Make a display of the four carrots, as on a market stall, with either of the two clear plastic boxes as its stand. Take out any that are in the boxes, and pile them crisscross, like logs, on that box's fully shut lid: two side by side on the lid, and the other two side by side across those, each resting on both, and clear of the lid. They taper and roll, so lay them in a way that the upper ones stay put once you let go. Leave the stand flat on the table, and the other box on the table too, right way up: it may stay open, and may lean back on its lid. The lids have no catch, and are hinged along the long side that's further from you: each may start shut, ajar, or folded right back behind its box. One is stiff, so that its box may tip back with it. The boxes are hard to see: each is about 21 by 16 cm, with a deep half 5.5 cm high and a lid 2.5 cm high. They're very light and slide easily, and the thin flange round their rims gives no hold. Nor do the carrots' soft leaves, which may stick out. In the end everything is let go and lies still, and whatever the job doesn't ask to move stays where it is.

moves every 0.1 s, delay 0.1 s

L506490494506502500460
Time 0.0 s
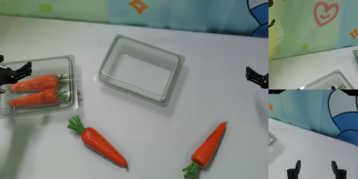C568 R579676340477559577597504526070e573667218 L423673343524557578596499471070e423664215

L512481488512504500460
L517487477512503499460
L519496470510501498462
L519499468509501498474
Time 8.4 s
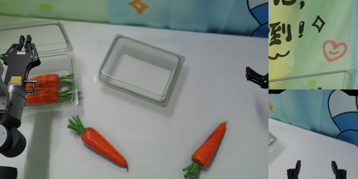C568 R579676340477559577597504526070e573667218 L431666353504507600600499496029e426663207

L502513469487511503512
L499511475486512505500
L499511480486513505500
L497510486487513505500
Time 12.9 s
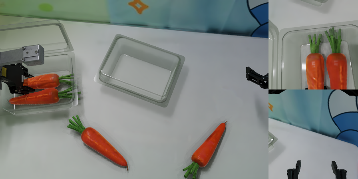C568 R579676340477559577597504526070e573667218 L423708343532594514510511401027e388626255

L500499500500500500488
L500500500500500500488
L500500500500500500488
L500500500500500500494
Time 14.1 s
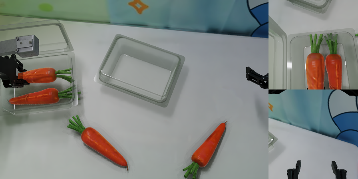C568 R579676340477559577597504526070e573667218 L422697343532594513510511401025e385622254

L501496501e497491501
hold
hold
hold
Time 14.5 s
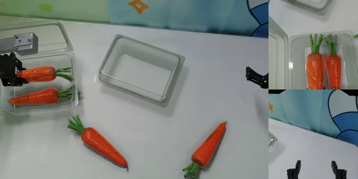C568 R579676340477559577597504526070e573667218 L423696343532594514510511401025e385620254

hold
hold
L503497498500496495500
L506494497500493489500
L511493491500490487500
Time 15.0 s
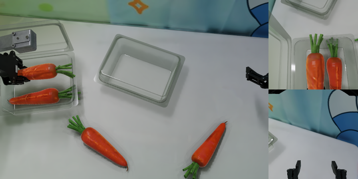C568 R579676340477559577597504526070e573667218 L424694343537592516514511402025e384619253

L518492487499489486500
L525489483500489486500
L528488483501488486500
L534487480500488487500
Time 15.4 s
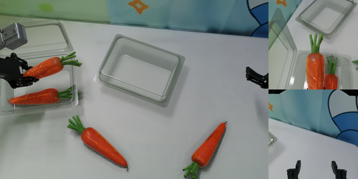C568 R579676340477559577597504526070e573667218 L435687339554580527535508407025e380618244

L537487481500488488500
L533489484501490491500
L526493487500492495500
L523494490500493496500
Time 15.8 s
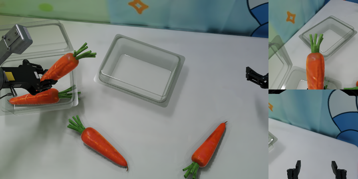C568 R579676340477559577597504526070e573667218 L447681335559572538551504414025e377615237

L524492491500493495500
L525493492500493495500
L527493494500493496500
L529493494499492497500
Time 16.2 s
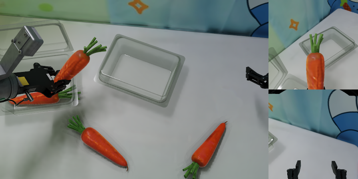C568 R579676340477559577597504526070e573667218 L456677334558568545560502420025e377616235

L531491494499492496500
L531492497499493497500
L530494500498493498500
L532492501497493498500
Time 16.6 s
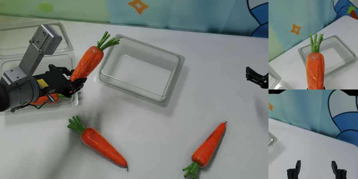C568 R579676340477559577597504526070e573667218 L467675333553567551571498430025e380623238

L532488504498493498500
L531488507498493499500
L529491509496493501500
L529491510496494501500
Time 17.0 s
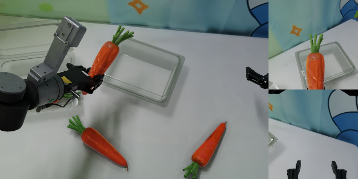C568 R579676340477559577597504526070e573667218 L478673335546571553579495439025e390635246

L528491512496493500500
L524495512495494501500
L522498512494495501500e526505531
L520498513493495501500e521494533
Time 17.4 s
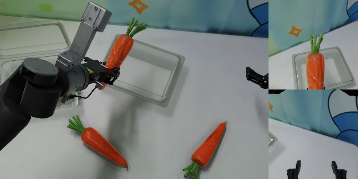C568 R579676340477559577597504526070e573667218 L486672338540576551584493446025e402645255

L517499515494495503500
L515501514494496503500
L514504511492497503500e515485529
L511504512492497503500e511478530
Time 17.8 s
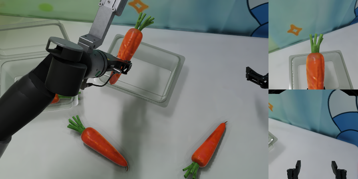C568 R579676340477559577597504526070e573667218 L493674343533584543588489453025e412642267

L508503514494497504500
L509510513490496505500
L510517512485496506500e525474532
L506516510490497504500e514474524
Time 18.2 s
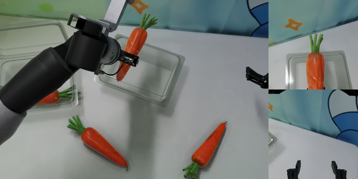C568 R579676340477559577597504526070e573667218 L497679346526592529590488459025e417636277

L500512509496498503500
L500514502
L502514500
L501515499e495490504
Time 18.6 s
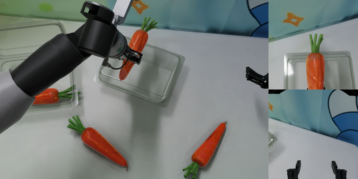C568 R579676340477559577597504526070e573667218 L496683349523593528591489461025e420631282

L501518496e493487505
L495508502501499502521
L498502503501499501521
L500499502500500500514
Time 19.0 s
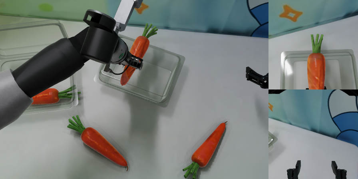C568 R579676340477559577597504526070e573667218 L497688348523594527592489461036e419629282

hold
hold
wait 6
L498490498
L497480496
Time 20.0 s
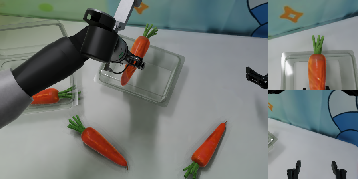C568 R579676340477559577597504526070e573667218 L497687348523594526591488461044e419628283

L500474493501502501517
L504474488501504502517e492472509
L518483475500508503511e499472512
L526492468500512504500
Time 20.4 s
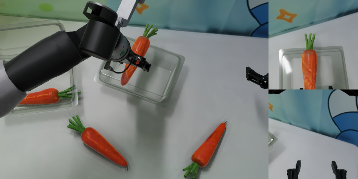C568 R579676340477559577597504526070e573667218 L500678342522594524589490456061e418621286

L536500460499512503500
L537504458499510503500e519488511
L537506457499508502500e521487511
L535506459501508502500
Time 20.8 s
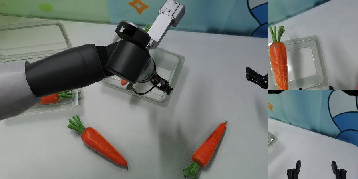C568 R579676340477559577597504526070e573667218 L513679327522596519583491446061e423617289

L535508458501507501500
L536509456500505500500e528498507
L535513454499504500500e529498506
L535511456501504500500
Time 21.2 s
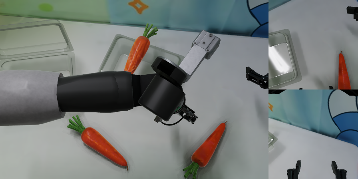C568 R579676340477559577597504526070e573667218 L527682310523596518579492440061e434617292

L534511458501503498500
L533515456500502497500
L524517466e524508498
L518516474499500498500e518504498
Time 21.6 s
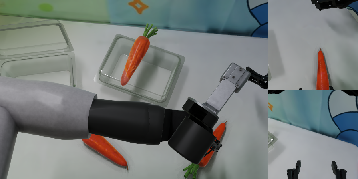C568 R579676340477559577597504526070e573667218 L542687293526595519577491437061e445620292

L508509490
L502503497
L500502499
L500502498
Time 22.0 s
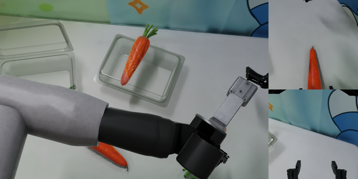C568 R579676340477559577597504526070e573667218 L544689291527594519578490438061e449620292

L500502498
hold
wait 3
L502510503501500500500
L504519507
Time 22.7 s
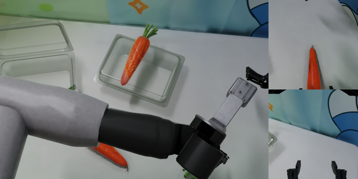C568 R579676340477559577597504526070e573667218 L545690292528594520578490438061e449621291

L504525507
L505526506500499501500
L505523504
L505519502
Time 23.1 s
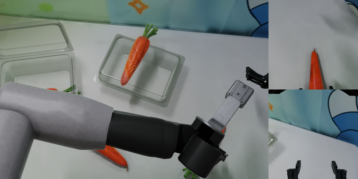C568 R579676340477559577597504526070e573667218 L547699294527594520578491438061e451624290

L504515503
L503515502
L503514502e504511494
L503514502e504512494
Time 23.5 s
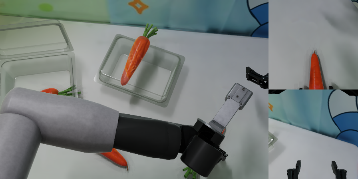C568 R579676340477559577597504526070e573667218 L548706296527594521578491438061e454627289

L503508500499500500494
L501502500500500500494
L501500500500501500488
L501500500500500500488
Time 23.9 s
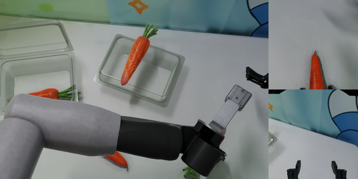C568 R579676340477559577597504526070e573667218 L549708296527594520578491438055e454629287

L500500500500500500488
L500499500500500501488
L500500500500500501488
L500499500500500500488
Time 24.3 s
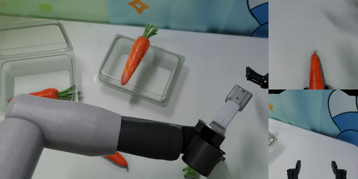C568 R579676340477559577597504526070e573667218 L549708296526594520578491438038e454629287

L500499501500500500488
L500500501500500500488
L500500501500500500488
L500499501500500500494
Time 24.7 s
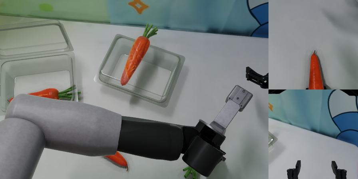C568 R579676340477559577597504526070e573667218 L549708296526594520578491438030e455629287

L500499500500500500494
L500491500500500500494
L500483500500500500504
L500475503
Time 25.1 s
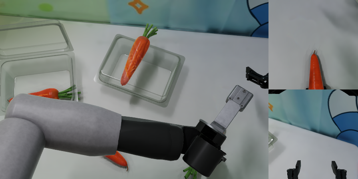C568 R579676340477559577597504526070e573667218 L549706295526595519578491438030e454628288

L500472503
L500476503
L501481503
L500490503
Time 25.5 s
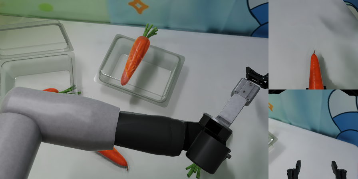C568 R579676340477559577597504526070e573667218 L549697295527594519578491438030e454625289

L500495503
L499498502
L499498502
hold
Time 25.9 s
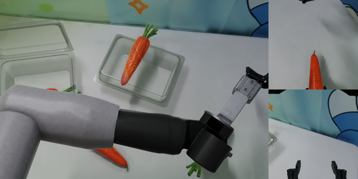C568 R579676340477559577597504526070e573667218 L549696296527594520578491438030e453624290

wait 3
L496490507
L493480513
L484477530501499499500
L477480542501498499500
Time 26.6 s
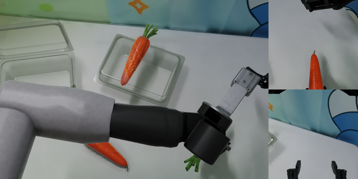C568 R579676340477559577597504526070e573667218 L547691299527594519578491438030e451621291

L471485549502494499500
L470487549502491499500
L467488547502490499500
L466487546502490499500
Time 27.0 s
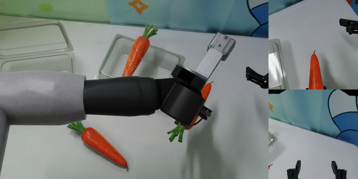C568 R579676340477559577597504526070e573667218 L533684320526594525583491446030e439616293

L465487544501491500500
L464487544501491500500
L463485542501491501500e481494498
L462485538500492502500
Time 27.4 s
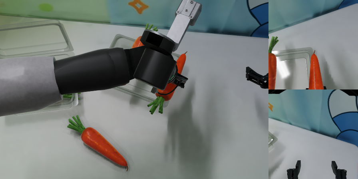C568 R579676340477559577597504526070e573667218 L519679337521593529589493456030e431612292

L470491528499493503500
L476497520499494504500
L489500509499498502500
L496500504
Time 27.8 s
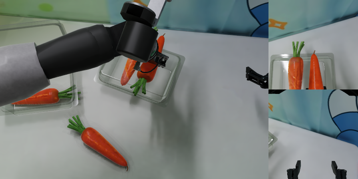C568 R579676340477559577597504526070e573667218 L510676344516594529592496462030e427610292

hold
hold
hold
L501509499500500501500
L502516498501501502500
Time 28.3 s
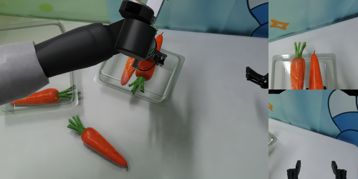C568 R579676340477559577597504526070e573667218 L509676345516594529593496462030e427610292

L503515496
L503516494
L502515497
L501513496
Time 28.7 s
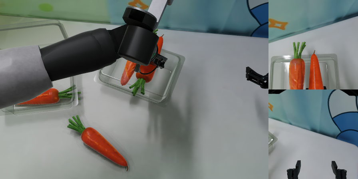C568 R579676340477559577597504526070e573667218 L509680345515594530592498461030e428612292

L501511496
L501511497
L501512497
L501512497
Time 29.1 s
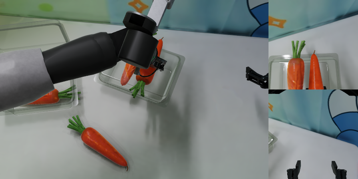C568 R579676340477559577597504526070e573667218 L509684345515594530592498461030e429613292

L501512496
L501513496
L501510496
L501507496499500500519
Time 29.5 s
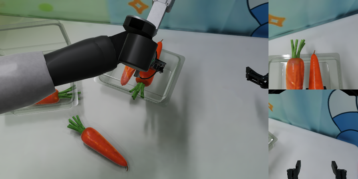C568 R579676340477559577597504526070e573667218 L509686345514594530592498461030e429614292

L502504497499500500519
L502504497499500500513
L501504497
L500504498
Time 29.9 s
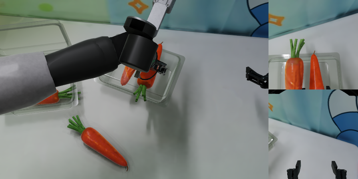C568 R579676340477559577597504526070e573667218 L510687345514594529592498461048e429615292

L500502499
hold
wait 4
L499490498
L498480496
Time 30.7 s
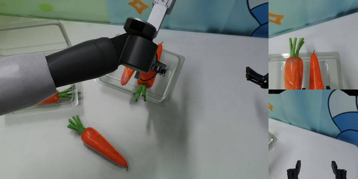C568 R579676340477559577597504526070e573667218 L509687343514595528592498462048e428614291

L495469497502505499494
L492465498504509498494
L480473497504513497494
L471481497505516497500
